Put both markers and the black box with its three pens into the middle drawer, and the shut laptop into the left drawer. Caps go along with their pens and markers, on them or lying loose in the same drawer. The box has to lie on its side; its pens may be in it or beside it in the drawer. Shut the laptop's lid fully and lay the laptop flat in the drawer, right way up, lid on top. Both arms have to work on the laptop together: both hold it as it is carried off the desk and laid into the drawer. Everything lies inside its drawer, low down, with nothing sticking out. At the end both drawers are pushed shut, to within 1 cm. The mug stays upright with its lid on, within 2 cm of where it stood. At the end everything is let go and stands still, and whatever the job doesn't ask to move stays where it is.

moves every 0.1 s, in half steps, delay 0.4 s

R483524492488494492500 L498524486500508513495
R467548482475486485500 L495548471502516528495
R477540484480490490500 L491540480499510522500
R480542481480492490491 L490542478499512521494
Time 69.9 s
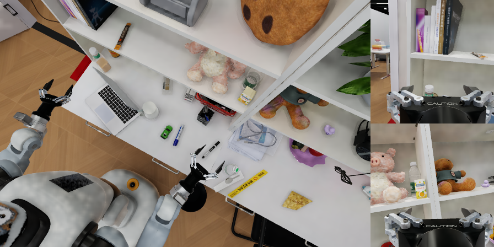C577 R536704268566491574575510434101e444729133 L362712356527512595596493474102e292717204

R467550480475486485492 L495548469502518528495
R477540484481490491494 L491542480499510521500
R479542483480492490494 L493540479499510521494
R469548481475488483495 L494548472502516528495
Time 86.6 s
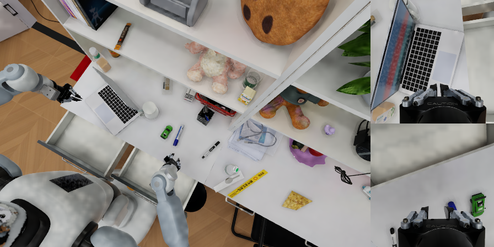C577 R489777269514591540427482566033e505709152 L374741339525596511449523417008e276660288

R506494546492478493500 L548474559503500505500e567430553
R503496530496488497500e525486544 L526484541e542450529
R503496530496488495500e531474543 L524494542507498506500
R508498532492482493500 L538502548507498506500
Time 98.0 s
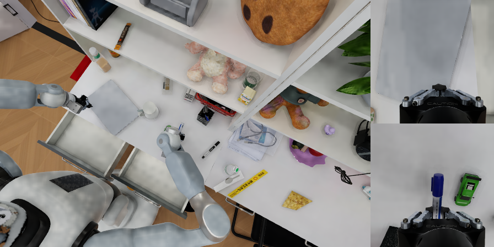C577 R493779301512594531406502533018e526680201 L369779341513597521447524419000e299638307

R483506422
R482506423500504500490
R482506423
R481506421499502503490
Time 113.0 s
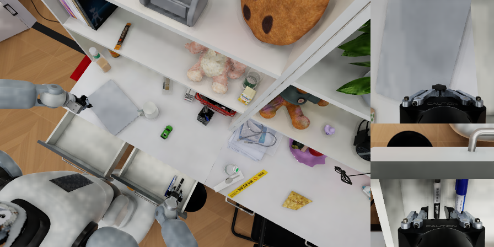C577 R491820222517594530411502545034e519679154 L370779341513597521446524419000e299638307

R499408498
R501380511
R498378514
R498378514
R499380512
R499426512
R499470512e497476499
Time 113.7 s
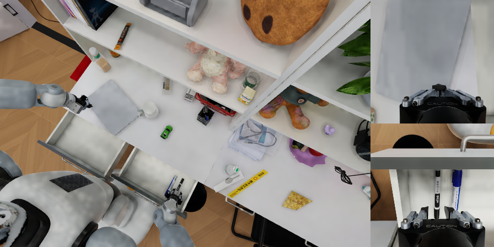C577 R491804220517595528411502545034e518667149 L370779341513597521446524419000e299638307

R499494507e503492507
R500496504
R499498503
R499498503
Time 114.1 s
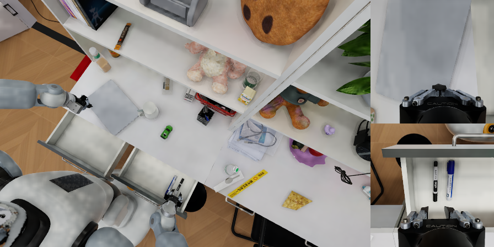C577 R491787221517594529411502545034e513653142 L370779341513597521446524419000e299638307

hold
hold
R510490531505500497509
R520482557510502493509
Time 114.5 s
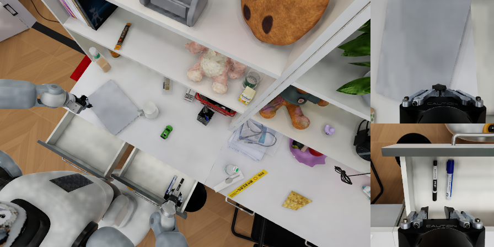C577 R491786222517594529411502545034e514653143 L370779341513597521446524419000e299638307

R525480572514502491506
R515488546509502496500
R517488545509502496509
R523484558510502493509
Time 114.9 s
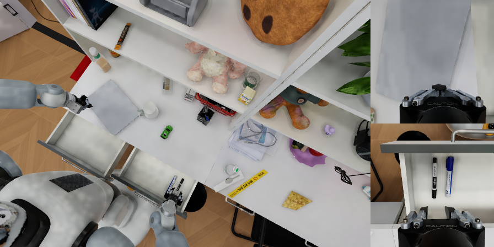C577 R492785225518593531411502546039e514654143 L370779341513597521446524419000e299638307

R525480572512502492506
R517488545507502497500
R517488545509502496509
R523484558510502493509
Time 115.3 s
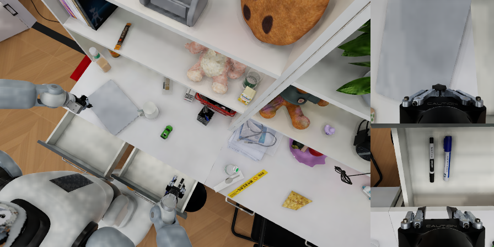C577 R495782236522590537412502547047e515658145 L370779341513597521446524419000e299638307

R526480574514502491507
R517488545508502494500
R517488545506502495509
R521482559510504493509
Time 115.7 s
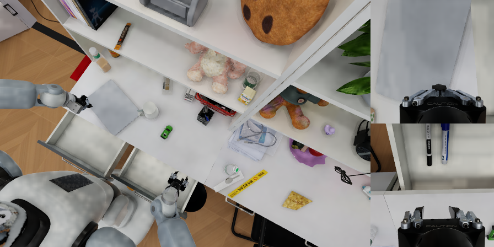C577 R499779246526587543412503548055e517664147 L370779341513597521446524419000e299638307

R526478574515504493506
R517488545509502496500
R520486544508502494509
R523484558510502493509
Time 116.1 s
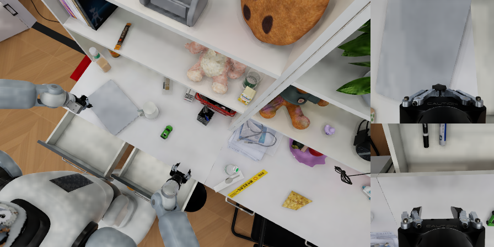C577 R502776257530583547413503550064e519670151 L370779341513597521446524419000e299638307

R526478574512502492506
R518486544506502495500e500534513
R517486545509502496509e497536512
R521486554511504495509
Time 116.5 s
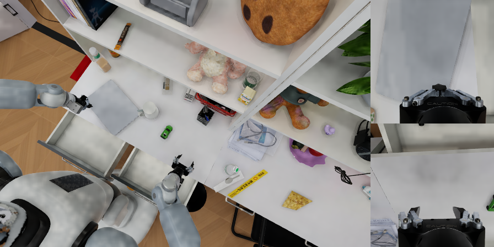C577 R505773267534578553414503551072e520676155 L370779341513597521446524419000e299638307

R525482568512504492507
R518488543506502495500
R518488544506502495509
R523484558510502493509
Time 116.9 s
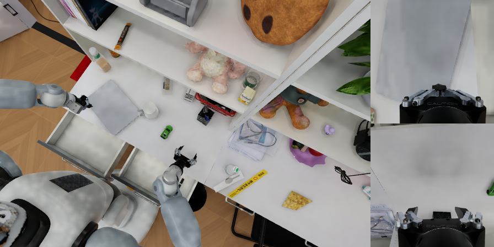C577 R509770278538573557415503552080e520683159 L370779341513597521446524419000e299638307

R522480567513502494506
R518488543507504497500
R516490534507504497509
R514490535506502495509
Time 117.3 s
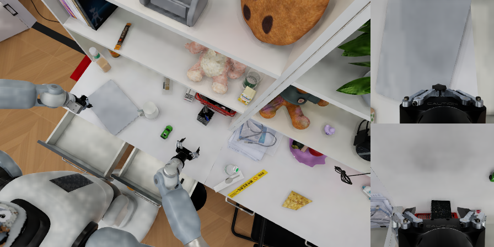C577 R513767289542568561416504554089e520689164 L370779341513597521446524419000e299638307

R513490533505502496507
R511492528505502497500
R511492524
R508496518504500498500
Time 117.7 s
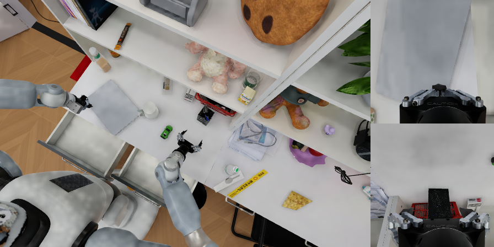C577 R516765298545563564417503555097e520694169 L370779341513597521446524419000e299638307

R508494516
R507496515502502499500
R506496517504502498500e495516509
R506496517
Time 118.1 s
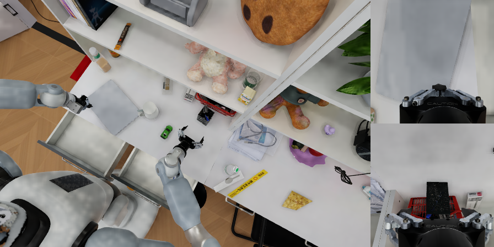C577 R517763303546560566417503556101e520696172 L370779341513597521446524419000e299638307

R503502507
hold
hold
hold
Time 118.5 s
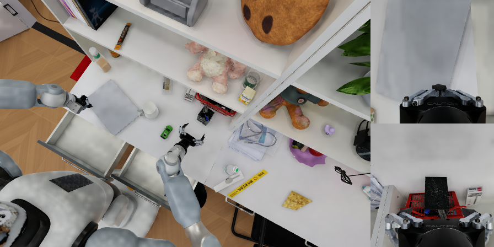C577 R518762306547558567417503556101e519698174 L370779341513597521446524419000e299638307

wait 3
R512518521499496498500
R525534544499492498500
R529532539499492498500
R533532538
R535538546
R528532537
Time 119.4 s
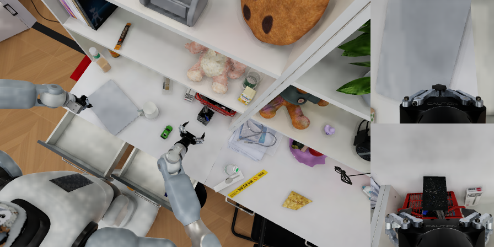C577 R519764310546558568416502554101e519700176 L370779341513597521446524419000e299638307

R529530533
R529532539
R526532537
R524526528
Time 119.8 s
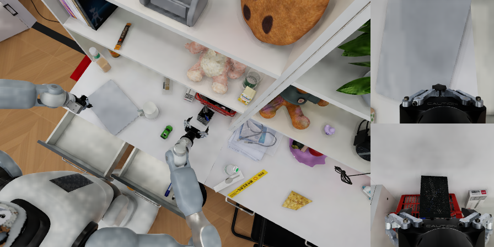C577 R525771318544557569414503552101e518703182 L370779341513597521446524419000e299638307

R518518520
R515514517
R507506510500500500460
R502502504500500500460
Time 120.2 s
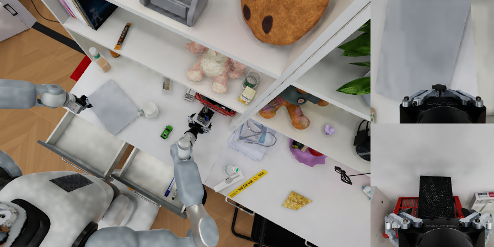C577 R530777325544558569415503552101e517707188 L370779341513597521446524419000e299638307

R500498500500500500460
R500498500500500500460
R500498500500500500460
R500498500500500500460
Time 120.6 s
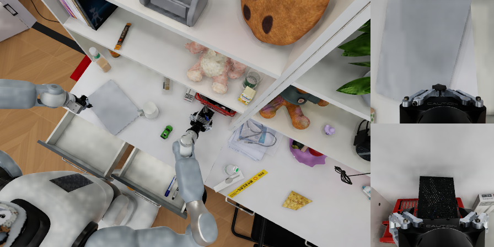C577 R532780328544558569415503552082e516708191 L370779341513597521446524419000e299638307

R500498500499500498460
R498476496
R495454494
R495436494
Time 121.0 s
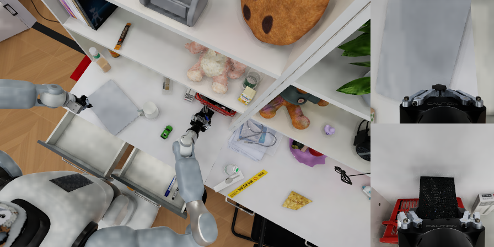C577 R532780328544558569415503552072e516708190 L370779341513597521446524419000e299638307

R496432495e506488480
R497456499e500496487
R499480503
hold
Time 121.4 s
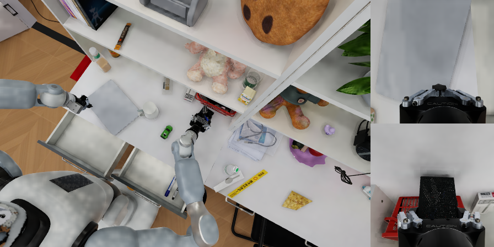C577 R531775326544559568415504552072e517706189 L370779341513597521446524419000e299638307

hold
hold
R481496478495508504490
R459492455490514511490
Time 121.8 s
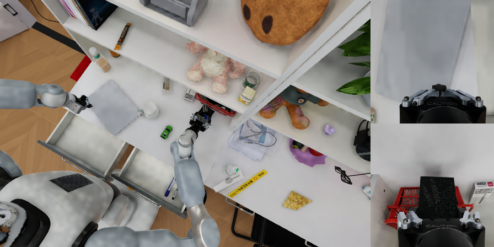C577 R530768326544558569415504552072e518705187 L370779341513597521446524419000e299638307

R440488451487514515490
R466488474493508508490
R464490475494508507490
R456494457489514510490
R439490454486514513490
R461490478493506508490
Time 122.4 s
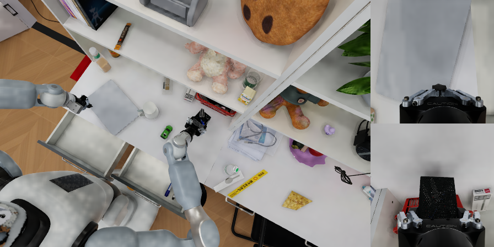C577 R524768317546566560420502560072e517706187 L370779341513597521446524419000e299638307

R465490477495506509490
R458494458490514511490
R447492452489516514490
R444494455490516516490
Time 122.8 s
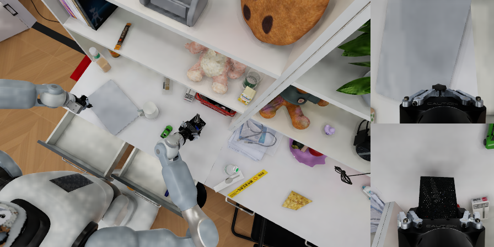C577 R516767309546573550425502566072e516707188 L370779341513597521446524419000e299638307

R447496452490516516490
R447496458492514515490
R455494455491514513490e554386545
R458494451490516511490e545386545
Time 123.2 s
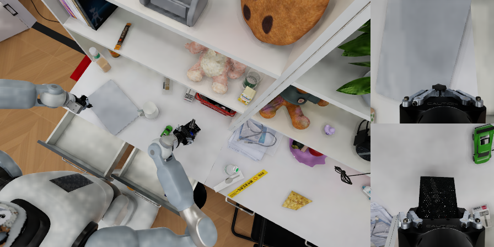C577 R508766300544581539432502574072e516707190 L370779341513597521446524419000e299638307

R465496457491514509490
R459500455490514511490
R453502451490518516490e513446523
R457498456491516513490
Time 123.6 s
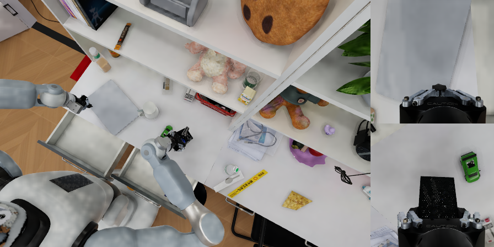C577 R496766290537589527442499582072e522696195 L370779341513597521446524419000e299638307

R458502458492514512490
R451508452493514514490
R449510447492516517490
R451512446494516516490e504482494
